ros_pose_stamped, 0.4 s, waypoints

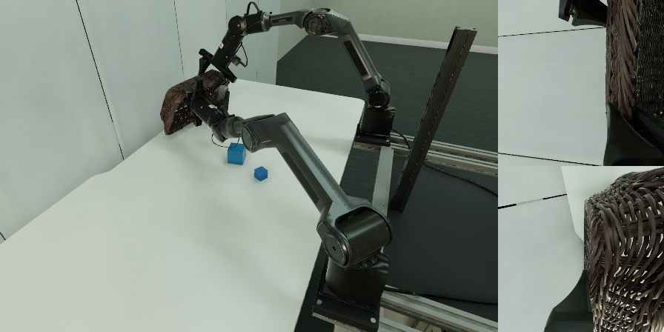R 574 -277 169, 50 15 -85, -86 18 -47, 71. L 579 -136 183, 85 -50 16, 15 -5 -99, 13. Camera 37 673 588, 30 -75 -59, -93 -37 0
right_pose: {position: {x: 0.5745, y: -0.2773, z: 0.1691}, orientation: {x: -0.629, y: 0.728, z: -0.111, w: 0.248}}
right_gripper: {position: 0.0713}
left_pose: {position: {x: 0.5787, y: -0.1356, z: 0.1828}, orientation: {x: -0.311, y: 0.570, z: -0.654, w: 0.389}}
left_gripper: {position: 0.0134}

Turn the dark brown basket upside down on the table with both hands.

right_pose: {position: {x: 0.5746, y: -0.2740, z: 0.1708}, orientation: {x: -0.632, y: 0.727, z: -0.109, w: 0.245}}
right_gripper: {position: 0.0301}
left_pose: {position: {x: 0.5784, y: -0.1351, z: 0.1803}, orientation: {x: -0.312, y: 0.567, z: -0.655, w: 0.389}}
left_gripper: {position: 0.0525}
